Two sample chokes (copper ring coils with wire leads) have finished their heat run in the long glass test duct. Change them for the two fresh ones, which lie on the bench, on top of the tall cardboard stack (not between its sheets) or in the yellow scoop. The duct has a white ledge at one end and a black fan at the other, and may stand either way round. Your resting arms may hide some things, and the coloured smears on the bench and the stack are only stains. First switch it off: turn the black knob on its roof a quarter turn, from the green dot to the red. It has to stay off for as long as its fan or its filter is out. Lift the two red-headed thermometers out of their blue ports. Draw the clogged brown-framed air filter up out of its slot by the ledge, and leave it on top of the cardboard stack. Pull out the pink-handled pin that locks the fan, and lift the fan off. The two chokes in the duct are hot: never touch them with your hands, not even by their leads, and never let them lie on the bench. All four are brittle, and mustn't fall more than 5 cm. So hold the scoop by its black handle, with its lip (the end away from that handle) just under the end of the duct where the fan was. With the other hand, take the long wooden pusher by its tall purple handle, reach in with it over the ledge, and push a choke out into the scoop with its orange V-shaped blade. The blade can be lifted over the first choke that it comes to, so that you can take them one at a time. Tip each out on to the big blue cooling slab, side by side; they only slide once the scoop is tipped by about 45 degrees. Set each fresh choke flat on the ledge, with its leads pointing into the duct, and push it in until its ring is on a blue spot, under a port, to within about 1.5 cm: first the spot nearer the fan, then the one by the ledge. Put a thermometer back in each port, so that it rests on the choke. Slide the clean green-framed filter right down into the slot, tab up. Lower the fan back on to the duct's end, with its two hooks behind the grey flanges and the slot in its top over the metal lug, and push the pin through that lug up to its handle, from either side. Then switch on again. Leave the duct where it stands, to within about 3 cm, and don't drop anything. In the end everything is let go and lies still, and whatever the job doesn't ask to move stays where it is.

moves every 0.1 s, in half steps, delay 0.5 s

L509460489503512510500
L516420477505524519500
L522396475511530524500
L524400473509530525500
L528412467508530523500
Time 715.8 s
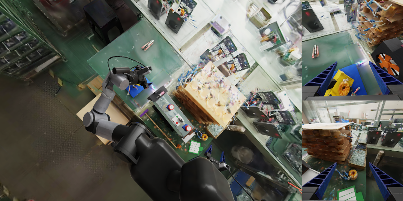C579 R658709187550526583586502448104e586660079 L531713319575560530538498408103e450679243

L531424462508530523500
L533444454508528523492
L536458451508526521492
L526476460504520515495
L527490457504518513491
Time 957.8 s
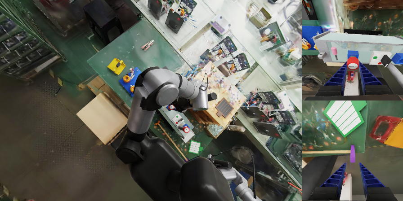C579 R622736149484598487562500422044e640607133 L565698261487599489570501428036e521595274

R491478521501506502500 L500500500500500500523
R480458541501512502500 L500500500500500500523
R480450555501510502500 L500500500500500500517
R485466537501506502500
R488466539500506500500
R481456543498510501500
R482450553500510500500
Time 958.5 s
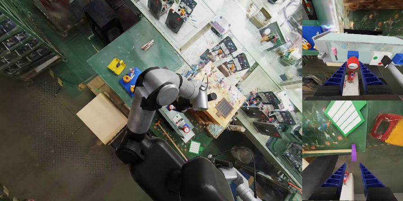C579 R620733151482598487559500419044e639606133 L565698261487599489570501428048e521595274

R487466537501506502500
R487466537501506502500
R483458544500510500500
R483452552500510500500
R489466534500506500500
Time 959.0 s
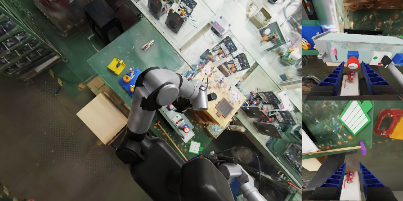C579 R616722162479597488550500414044e637601134 L565698261487599489570501429058e521595274

R489466536500508500500 L502484501e491504507
R481456545499512502500 L503470503e488500503
R482450555500510500500 L507464504
R489466536 L507474502
R482454549500510500500 L504462536501502498500
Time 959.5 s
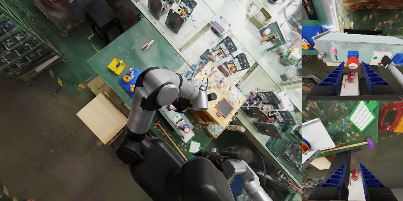C579 R611712173476597490543501410044e634597137 L565698261487599489570501429058e521595274

R471432568499518502500 L497442571501502498500
R476432571501514502500 L497450580503500495500
R481446557501512502500 L495470572503500495500
R481452551500512500500 L490478569
R487466535500508500500 L493486550501498498500
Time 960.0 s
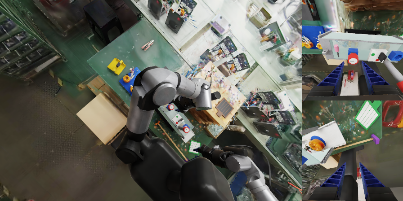C579 R606702183474596492534501406044e632593141 L565692263487599489569502428058e518594275

R487466535500508500500 L493490550503498497500
R481456543498510501500 L491488563
R480448553500510500500 L487488574501500498500
R487466537500508500500e494496514 L491492550
R485468535500508500500e496498516 L491506548503500497500
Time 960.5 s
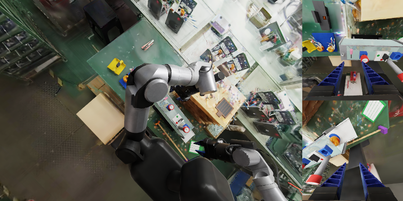C579 R600688198470595495520501402044e627588147 L563682280490599491568501427058e512595277

R477460544499510502500 L492518560
R473454553501512502500 L488524570501500498500
R485468537501508502500 L491516548
R475490538500508500515 L493526543503498497500
R462504550498512501515e501512539 L493540550
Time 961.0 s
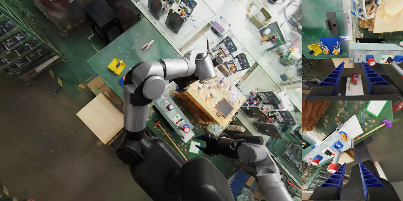C579 R596678208469595497511500401044e624585152 L562680294492599493567500426058e511597279

R453504557499512502508e502518545 L486550556502500499500
R467502538501506504500 L492534538
R485500514 L493536535501500498500
L495548543
Re515512500 L491556548501500498500
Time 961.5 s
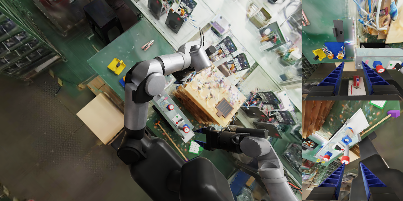C579 R590671219467594500500500400054e621584158 L560686307495600495566500425058e512602282

Re516516500 L495538533
L495536533501500498500
L497546542503502497500
L493552548
L496536532
